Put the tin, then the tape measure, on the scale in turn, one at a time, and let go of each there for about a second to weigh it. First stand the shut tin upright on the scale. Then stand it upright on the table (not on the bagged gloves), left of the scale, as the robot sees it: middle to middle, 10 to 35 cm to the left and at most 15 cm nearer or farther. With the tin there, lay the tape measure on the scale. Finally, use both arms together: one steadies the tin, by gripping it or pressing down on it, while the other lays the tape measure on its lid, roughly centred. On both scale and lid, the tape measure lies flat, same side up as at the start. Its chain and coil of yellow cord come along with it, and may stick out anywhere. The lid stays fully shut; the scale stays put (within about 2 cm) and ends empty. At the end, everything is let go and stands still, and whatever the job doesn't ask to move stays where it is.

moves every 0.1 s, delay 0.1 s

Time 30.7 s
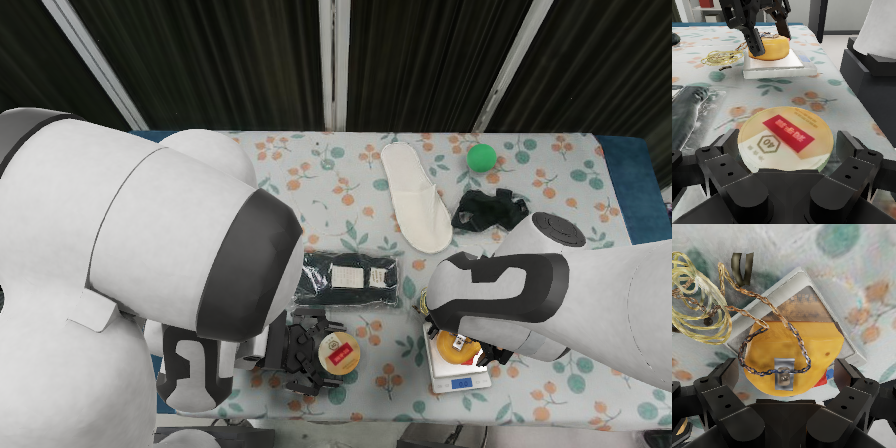C566 R555709280482594470586500448085e565550240 L507714278592539492492500400085e468571280

hold
R500500500501500500460 L499500500501500501460
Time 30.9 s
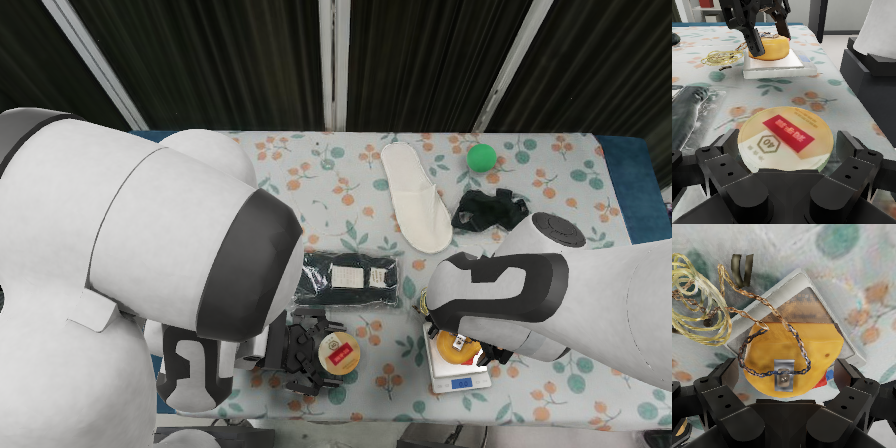C566 R555709280482594470586500448085e565550240 L507714278592539492492500400085e468571280

R499499500500500500460 L499500500501500501460
R499499499500500500460 L499500500501500501460
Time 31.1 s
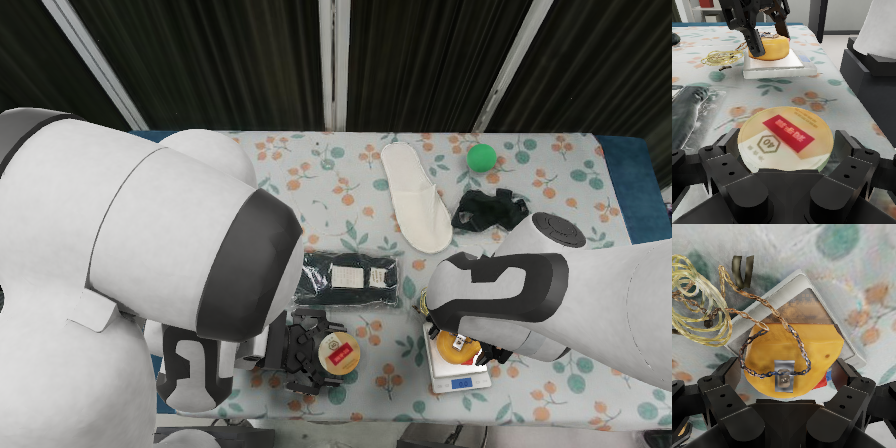C566 R555709281482594471586500448081e565550240 L507714278592539492492500400082e468571280

R499499499500500500460 L500500500500500500460
R499499499500500500460 L500501500500499500460
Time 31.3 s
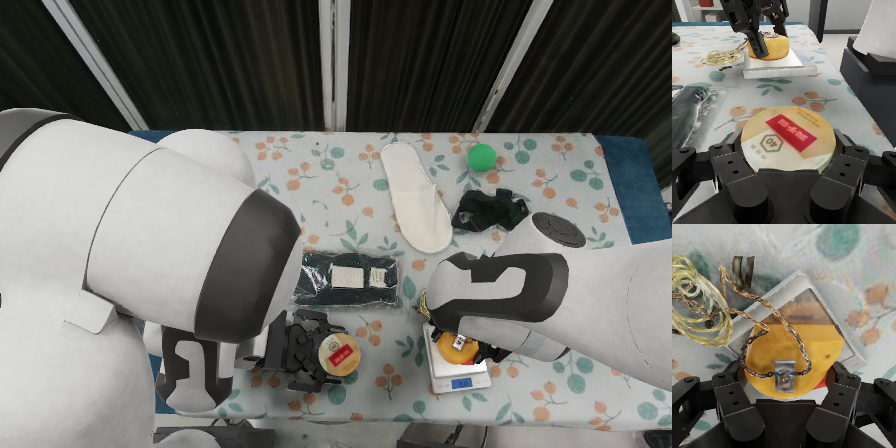C566 R555709281482594471586500448065e565550240 L507714278592539492492500400071e468571280

R500499499500500500460 L500501500500499500460
R499490499500500500460
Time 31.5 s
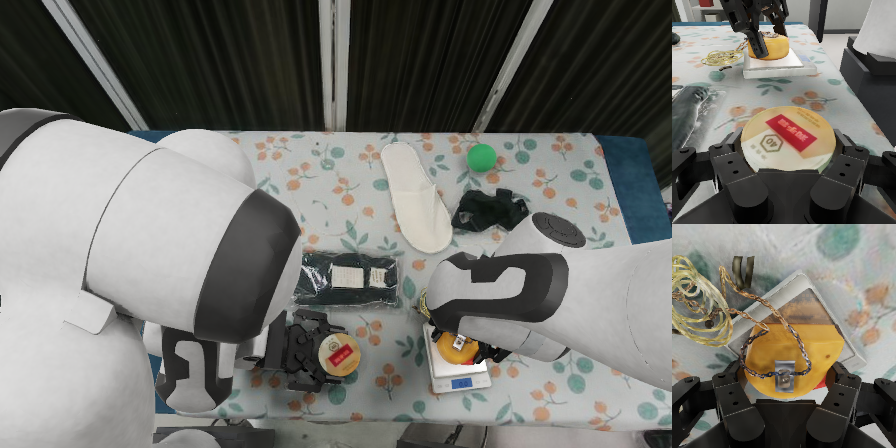C566 R555709281482594471586500448065e564550240 L507714278592539492492500400071e468571280

R499481499 L500502501
R492467500 L500502501
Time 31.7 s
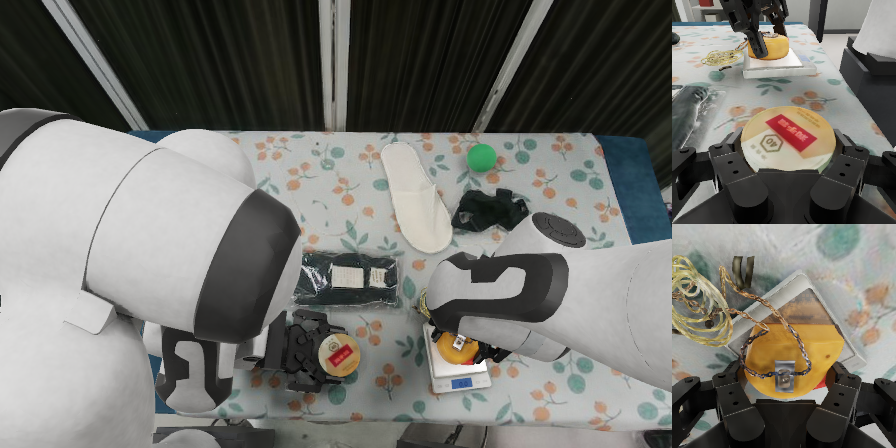C566 R555709281482594471586500449065e564550240 L507714278592539492492500400071e468571280

R486454502 L500502501
R471455506501508500490 L500502501
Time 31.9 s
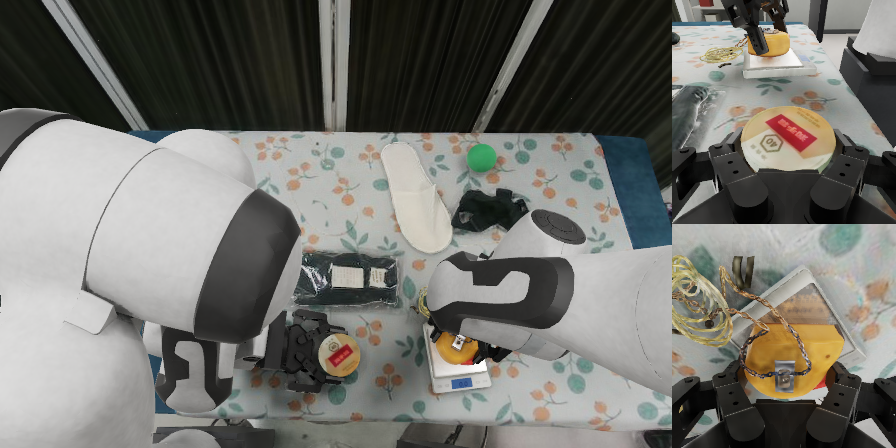C566 R554706280482594470586500449065e565549236 L507714278592539492492500400071e468571280

R459461509501515499490 L500502501
R441473509501528499490 L500502501
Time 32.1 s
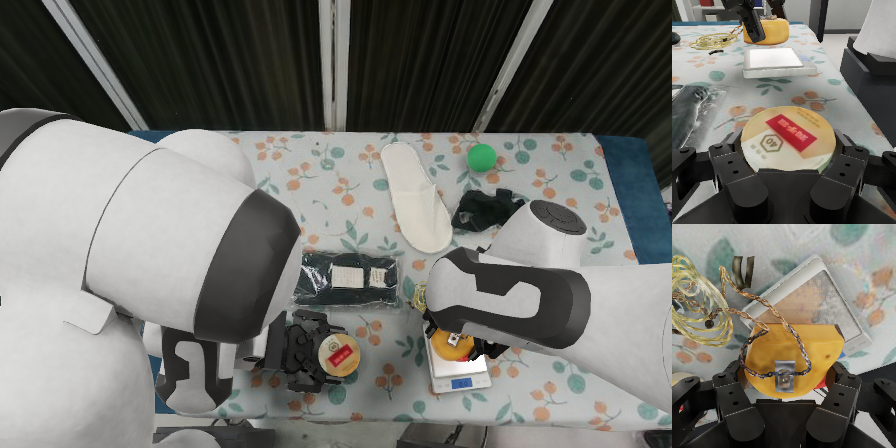C566 R551702281481594470586500448065e566548231 L507714278592539493492500400071e468570280

R426483507500538499490 L500502501
R420491503499545499490 L500502501
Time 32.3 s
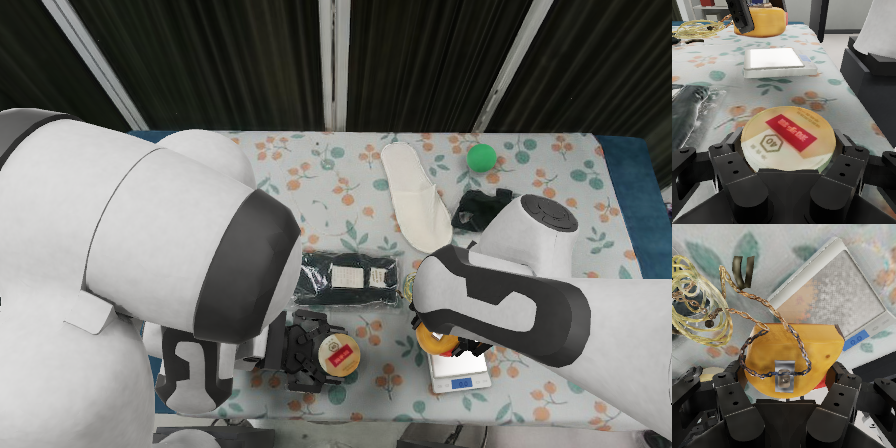C566 R544698283479594474580501439065e566548225 L507714278592539493493500400071e468570280

R420495500499549499490 L500502501
R427497494499547499490 L500502501
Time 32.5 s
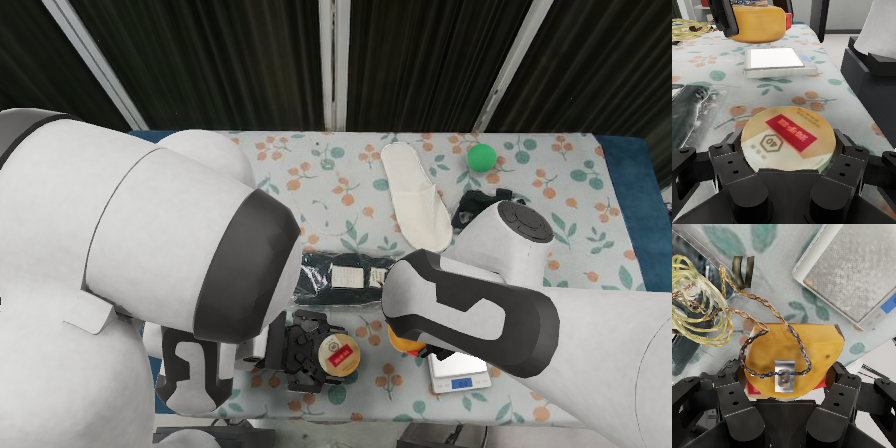C566 R528696284472594480560501420065e564548224 L507714278592539493493499400071e468570280

R434498491499544499490 L500502501
R445504490499532499490 L500502500
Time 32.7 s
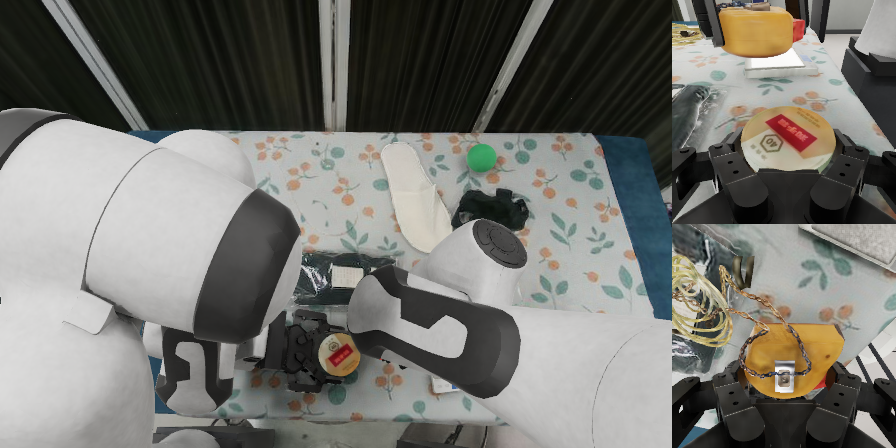C566 R516696283468594488539501408065e562548223 L507714278592539493493500400071e468570280

R453509490499522499490 L500502500
R467516495499513500490 L500502500
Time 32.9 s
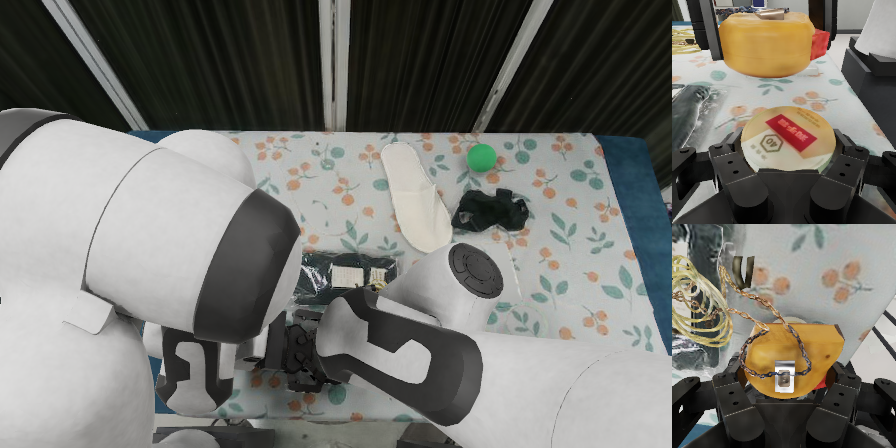C566 R508696280467594493524501403065e560548223 L507714278592539493493500400071e468570280

R477521501498508500490 L500502500
R486521506499505500490 L500502500
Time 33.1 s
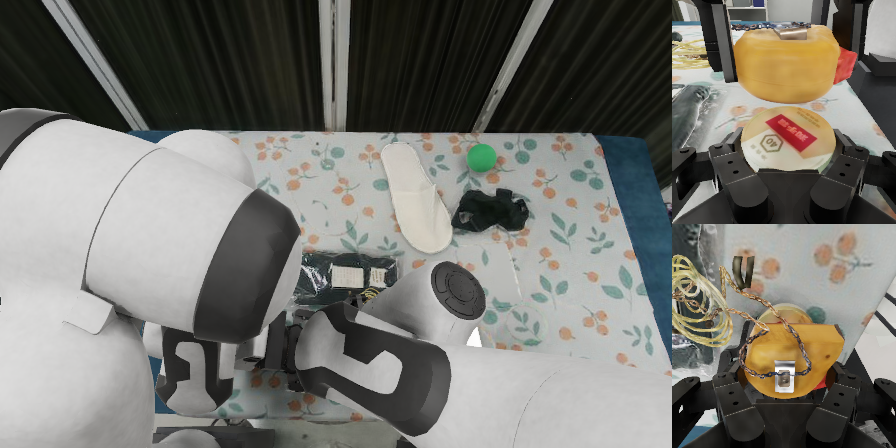C566 R504698278466594495518501402065e557548225 L507714278592539493493500400071e468571280

R491519508 L500502500
R493515508 L500502500
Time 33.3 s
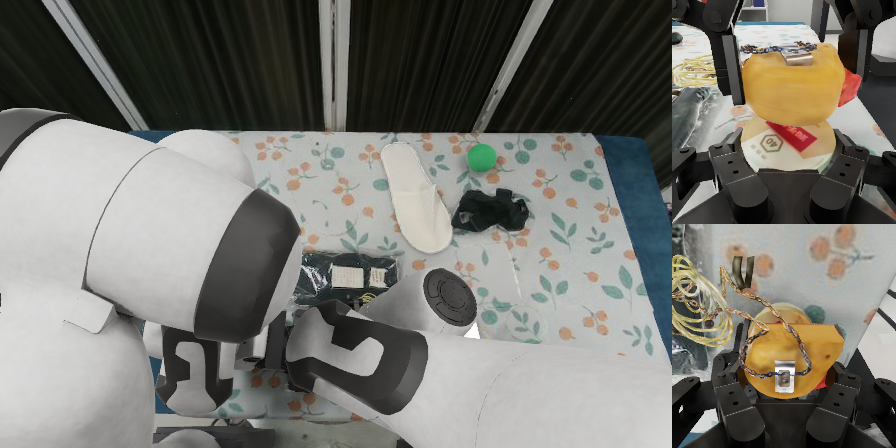C566 R504701277467594495516500401065e554549229 L507714278592539494493500400071e468571280

R492513507 L500502500
R491507507 L500502500
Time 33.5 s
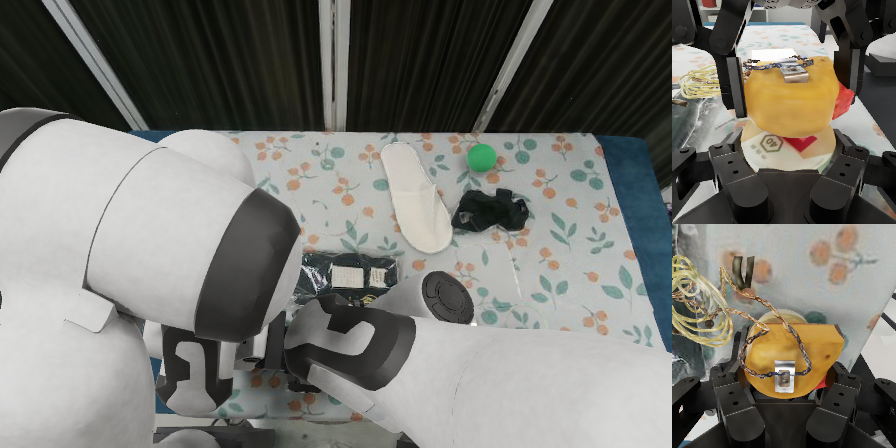C566 R504703277467594495515500401065e551550232 L507714278592539494493500400071e468571280

R491503507 L500502500
R490500507 L500502500
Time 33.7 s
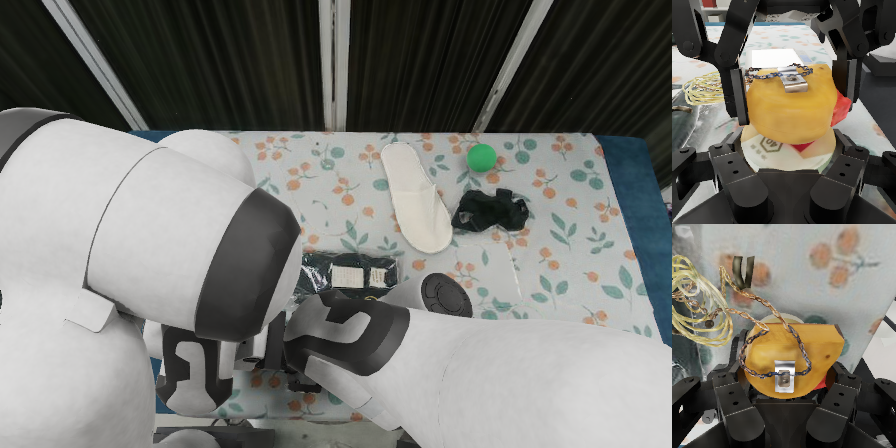C566 R504706277467594495515499401065e550550234 L507714278592539494493500400071e468571280

R490498508 L500502500
R490497507 L500502500
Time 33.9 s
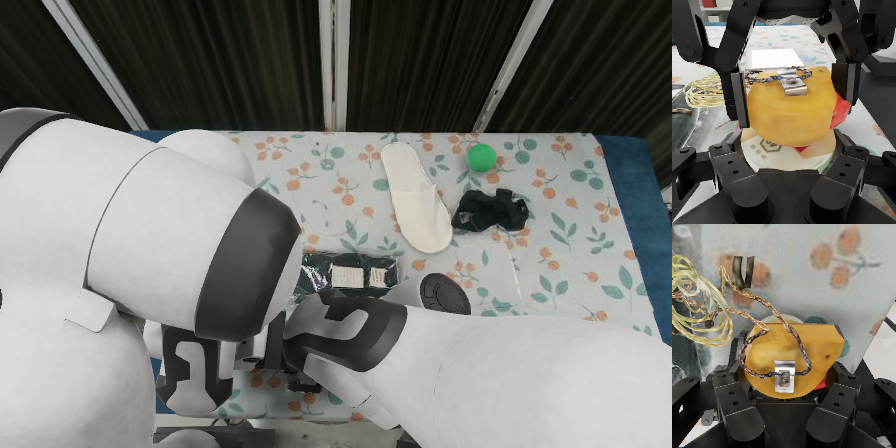C566 R504706277468594494515499401065e549551235 L507714278592539494493500400071e468571280

R491498507 L500502500
R492498506 L500502500
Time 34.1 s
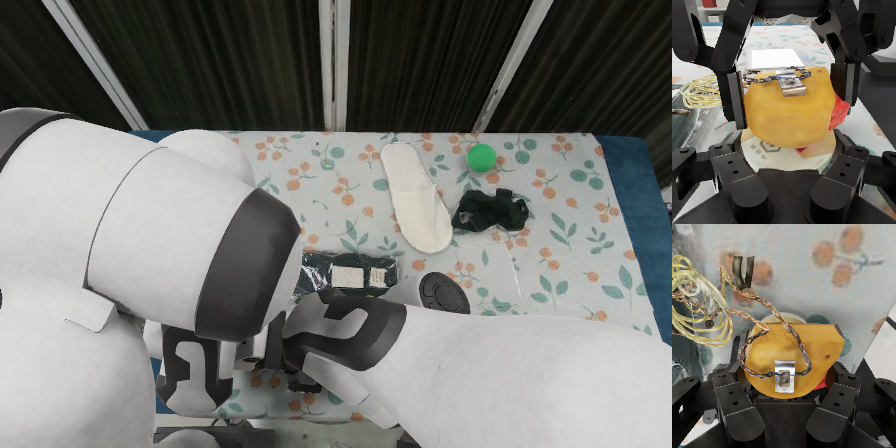C566 R503706278467594495515500401065e549551235 L507714278592539494493500400071e468571280

R495499504 L500502500
R498500502 L500502500
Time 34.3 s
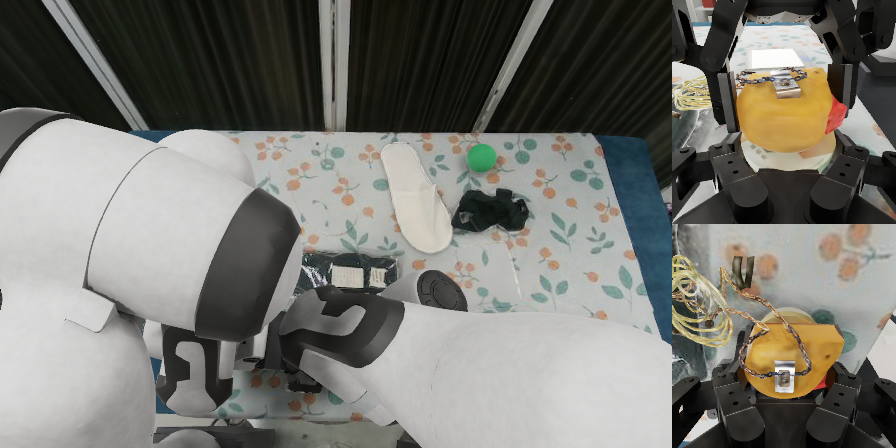C566 R502705279466594495515500401065e549551235 L507714278592539494493500400071e468571280

L500502500
L500502500
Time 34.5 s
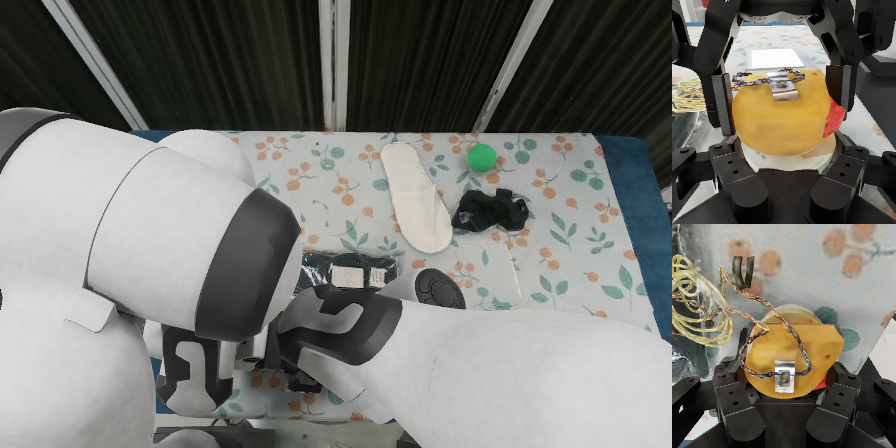C566 R502705279466594495515500401065e549551235 L507714278592539494493500400071e468571280

L500502500
L500502500
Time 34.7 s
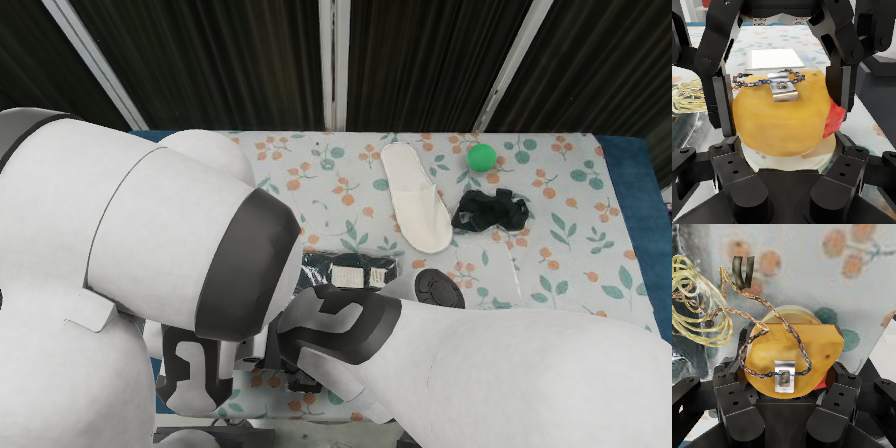C566 R502705279466594495515500401065e549551236 L507714278592539494493500400071e468571280

L500502500
R500500500 L500502500
R500501500 L500502500
L500502500
L500502500
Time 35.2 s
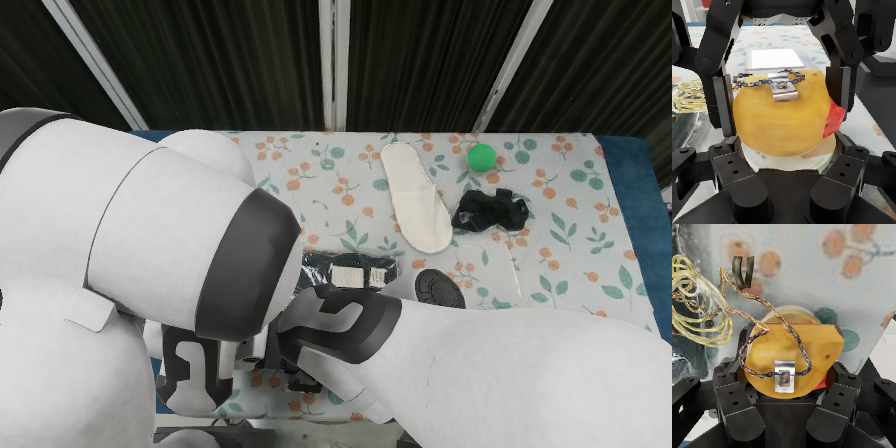C566 R502705279466594495515500401065e548551236 L507714278592539494493500400071e468571280

R500501500500499500520 L500502500
R500501500500499500520 L500502500
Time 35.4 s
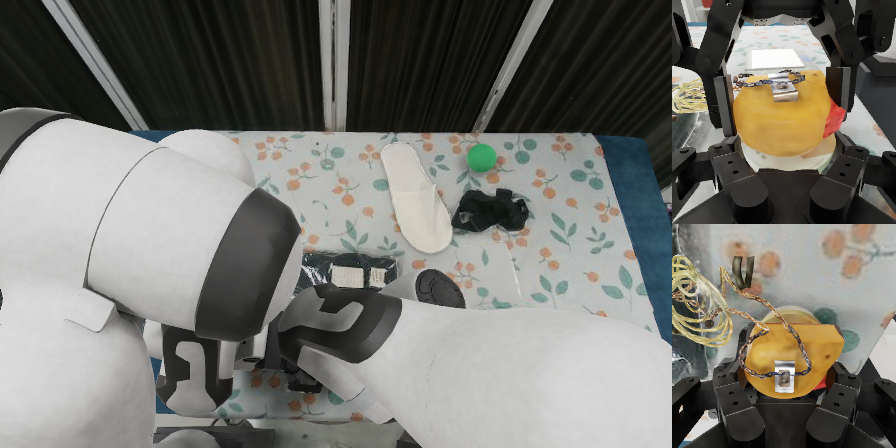C566 R502705279466594495515500401065e548551236 L507714278592539494493500400071e468571280

R500500500500500500520 L500502500
R500501500499500500513 L500502500
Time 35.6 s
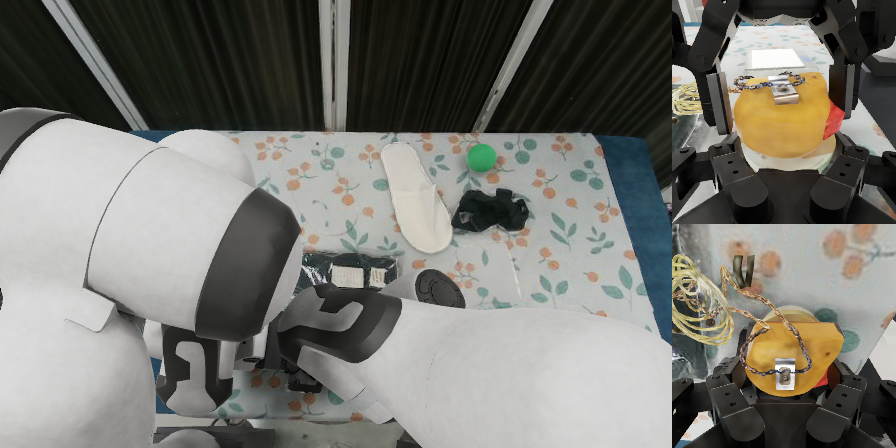C566 R502705279466594495515501401076e548551236 L507714278592539494493500400071e468571280

R504492498 L500502500
R508484497 L500502500
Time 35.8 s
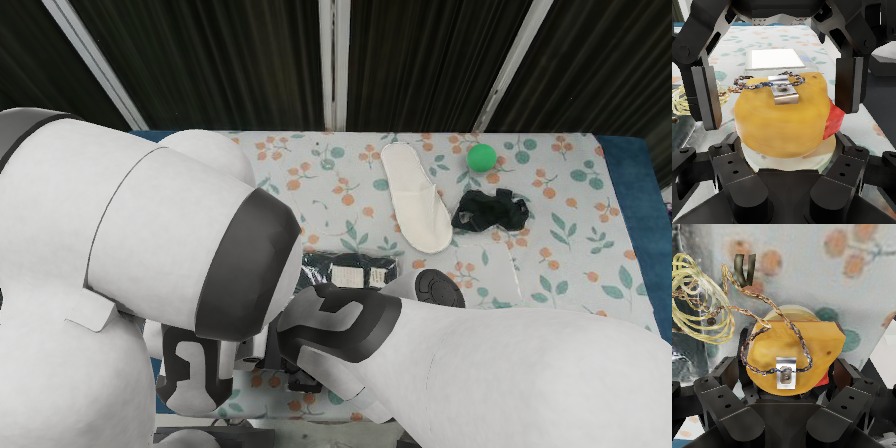C566 R502705279466594495516501401085e549551236 L507714278592539494493500400071e468571280

R512469500 L500502500
R516456502 L500502500
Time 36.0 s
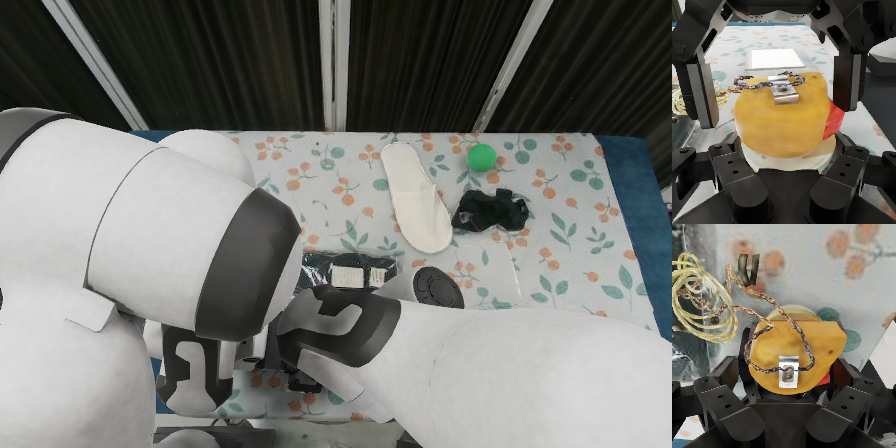C566 R502704280467594495516501401085e550551234 L507714278592539494493500400071e468571280

R518448504 L500502500500501501514
R520445504 L500502500500501501514
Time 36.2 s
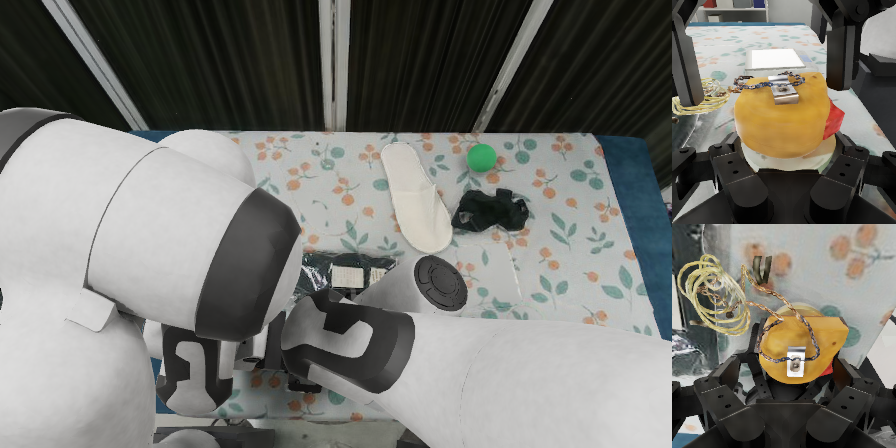C566 R502699282467594495517501401085e554549230 L507714278592539494493500400071e468571280

R520453501 L500502500500501501514
R518463497 L500501500500501501508
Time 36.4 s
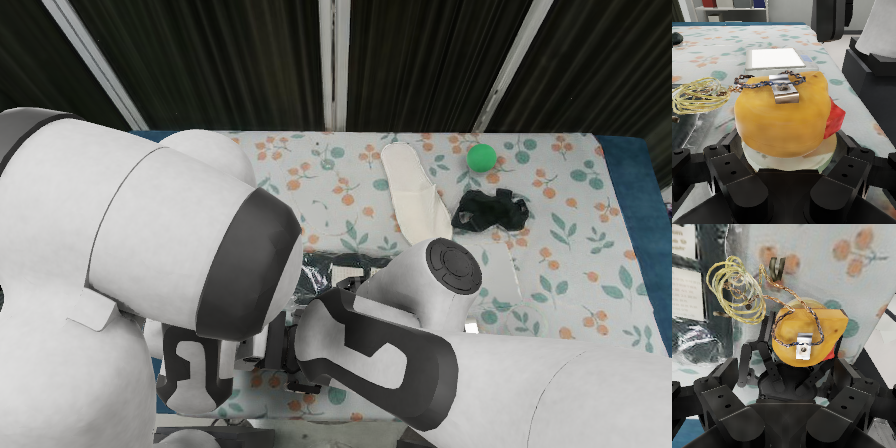C566 R504692285466594495517501401085e560548222 L507714279592539494493500400081e468571281

R516478493 L494496498
R513489490 L487491497
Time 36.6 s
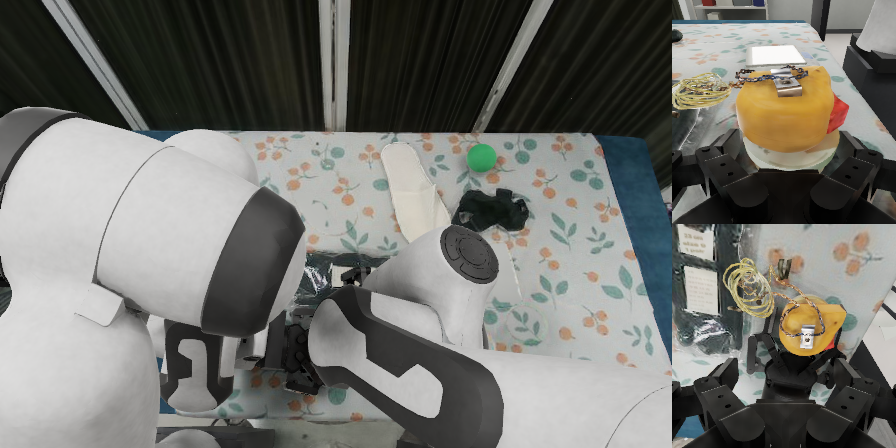C566 R505686286465594496517502401085e564548216 L506715279592539493493500400085e469572281

R511496489498501498500 L476486498
R510500490498501498500 L465481500
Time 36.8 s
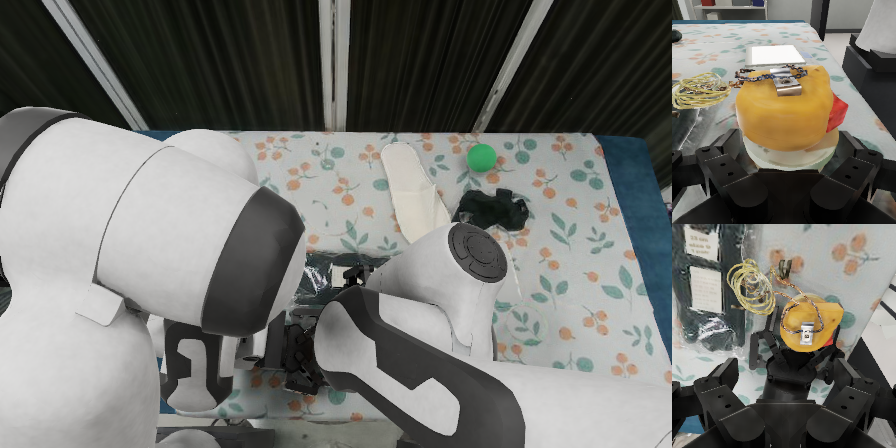C566 R505685286465593496516502401085e565548213 L506715279592539493493500400085e469572281

R509500491498501498500 L460477502
R509500491498501498500 L461473503
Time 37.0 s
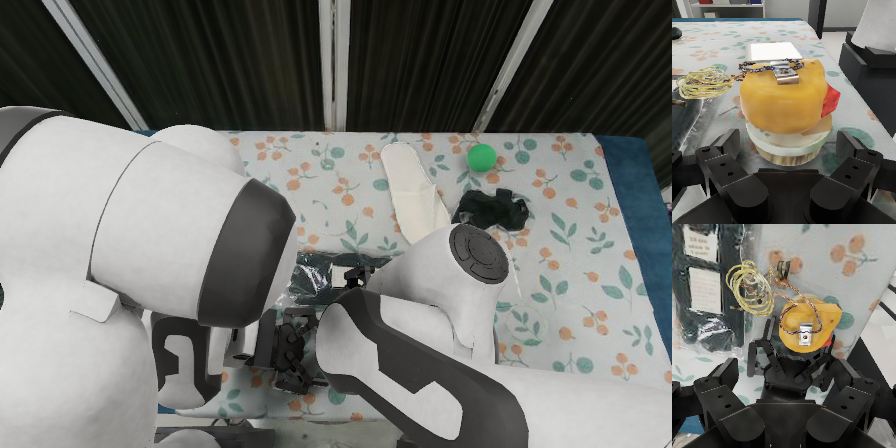C566 R506685285465594496516502401085e566548212 L501714279591540492492499400085e466571282

R507499493 L470473502
R505498495 L478475500
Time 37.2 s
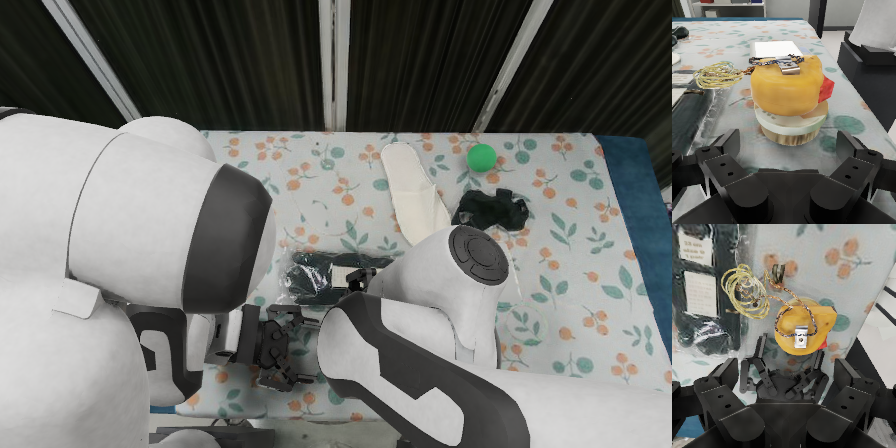C566 R507685284466594495516501401085e566548211 L494713280591540493492500400085e462570282

R503498498e499501492 L489479498
R501499500e497501494 L495483496
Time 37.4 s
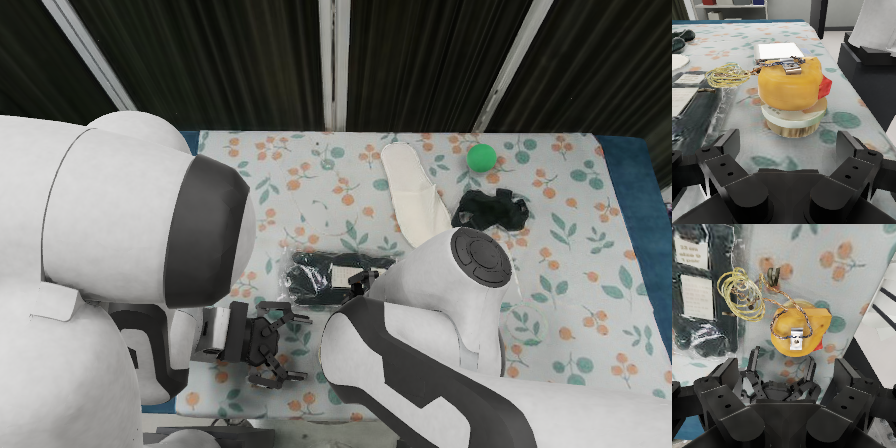C566 R508685283466594495516500401085e567548210 L491711281591540493493501400085e459568281

L499486495
L500487495
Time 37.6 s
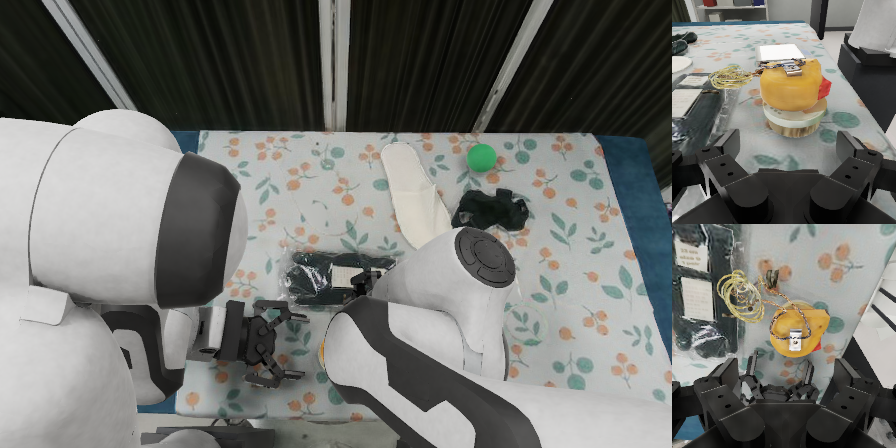C566 R508684283466594495515500401085e567549209 L490710281591540494493501400085e458568281

R497501500 L500488495
R497501500 L500488495
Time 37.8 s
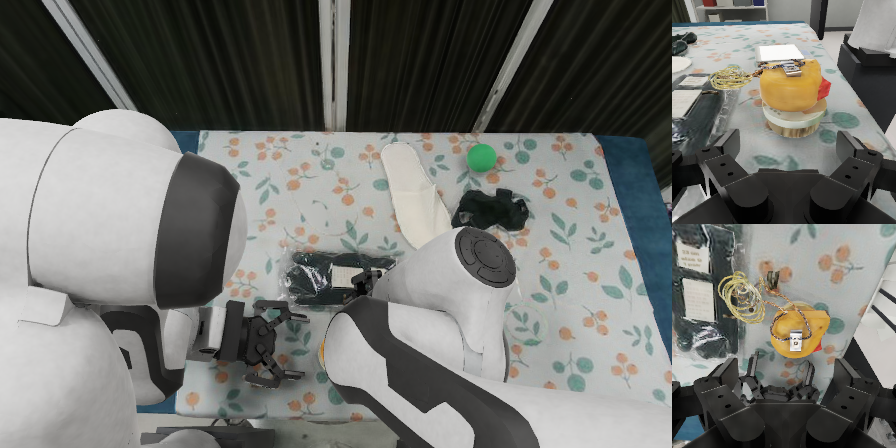C566 R509684283467594495515500401085e566549208 L490710281591540493492501400085e458568281

R497501500 L500489497
R498501501 L501490499
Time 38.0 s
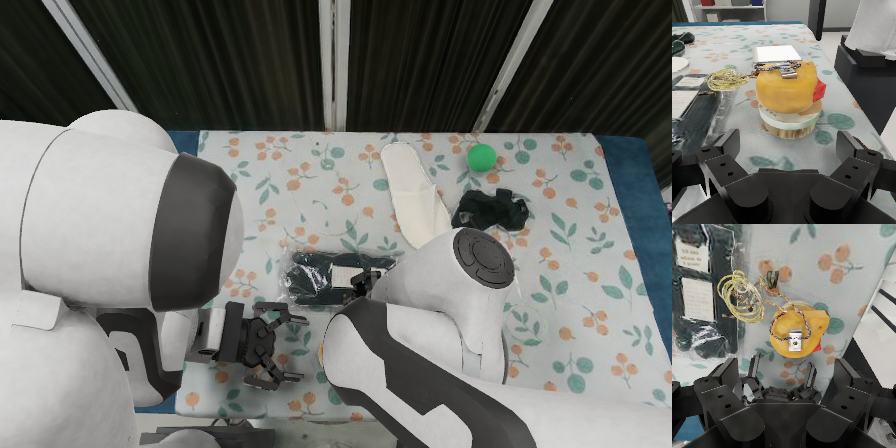C566 R508684283467594495515500401085e566549208 L490709280591540493492500400085e458567280

L501493501
L501497501
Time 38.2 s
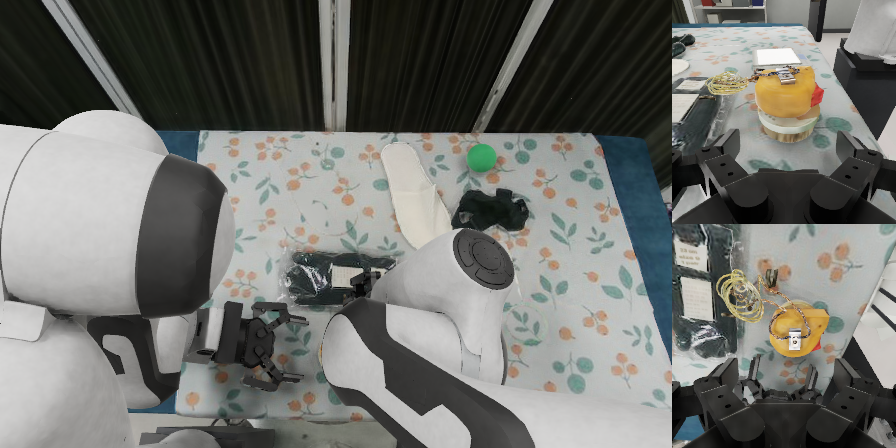C566 R508684283467594495515500401085e566549208 L490707280591540493492500400085e457565278

hold
L500502500
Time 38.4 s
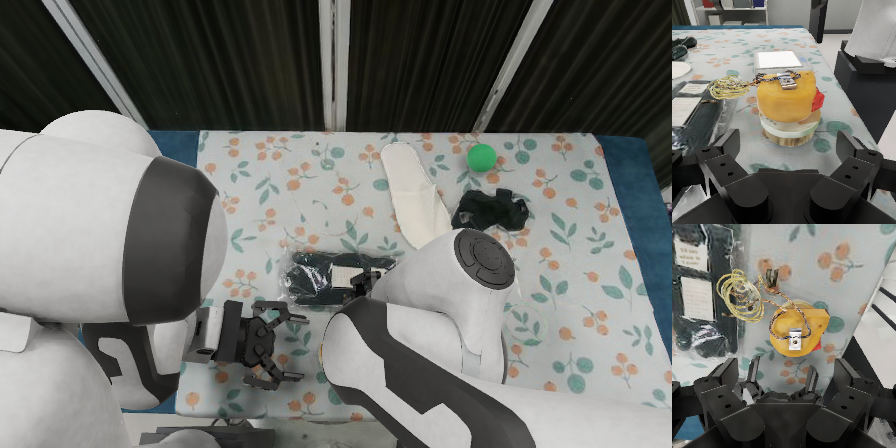C566 R508684283466594495515500401085e566549208 L490706280592539493493500400085e456564277

L500503499
L500503499
